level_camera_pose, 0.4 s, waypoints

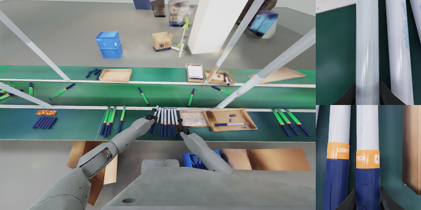R 222 885 289, -3 88 48, 100 0 5, 26. L -30 881 396, 14 88 46, 96 -1 -26, 26. Base. Head 0 57. Camera 914, 1 84 54, 100 -2 0
R556721322497588548600500505026 L493720349514588546596499474026 B500500500 E500500

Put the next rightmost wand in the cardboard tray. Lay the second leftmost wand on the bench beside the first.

R555716323498588548600500505010 L493716349514588546596499473009
